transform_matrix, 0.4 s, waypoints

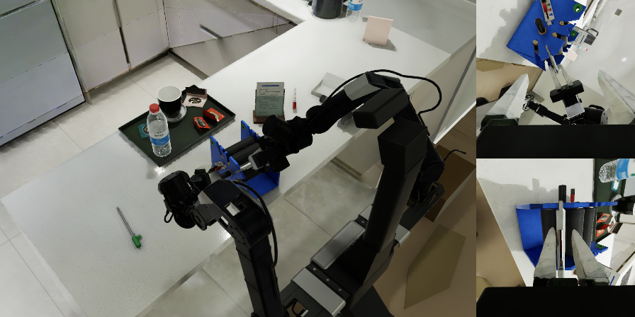R 357 26 152, 60 27 -75, 80 -12 59, 21. L 350 190 199, 44 -79 -43, 55 -14 82, 96. Camera -235 649 1148, 48 -45 -75, -69 -73 0
right matrix: -0.072 0.799 0.597 0.357 0.955 -0.117 0.273 0.026 0.288 0.590 -0.754 0.152; gripper: 0.021
left matrix: 0.711 0.549 0.439 0.350 0.596 -0.139 -0.791 0.190 -0.373 0.824 -0.426 0.199; gripper: 0.096

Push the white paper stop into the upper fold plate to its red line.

right matrix: -0.072 0.799 0.597 0.328 0.954 -0.119 0.275 0.012 0.291 0.590 -0.753 0.194; gripper: 0.022
left matrix: 0.712 0.548 0.439 0.350 0.596 -0.141 -0.791 0.189 -0.372 0.824 -0.427 0.199; gripper: 0.097
